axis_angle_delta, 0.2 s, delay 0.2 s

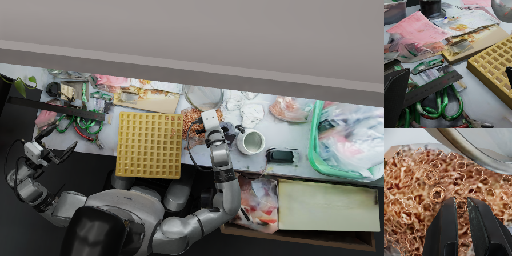R 351 -149 43, 49 35 -79, 57 -82 -1, 10. L 163 276 174, 88 -38 -27, -39 -92 4, 82. Camera 248 -124 1011, 6 2 -100, 29 -96 0

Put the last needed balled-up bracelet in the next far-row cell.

right position: -0.7 1.9 1.9; rotation: -0.32 -0.05 -0.95 2.0; gripper: 0.0
left position: 0.0 0.0 0.0; rotation: -0.20 -0.47 -0.86 0.1
